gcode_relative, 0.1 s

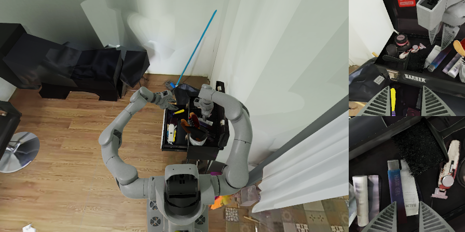R 578 -240 78, 3 -12 -99, 84 -54 9, 35. L 634 -5 188, 24 -63 -73, -97 -22 -13, 52. Camera -163 38 1340, 52 -2 -85, -4 -100 0

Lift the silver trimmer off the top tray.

T1 G91 G1 X22.3 Y-3.6 Z0.7 A1.4 B-2.4 C-2.9 S47.9
T2 G91 G1 X0.0 Y0.0 Z0.0 A0.0 B0.0 C0.0 S53.2
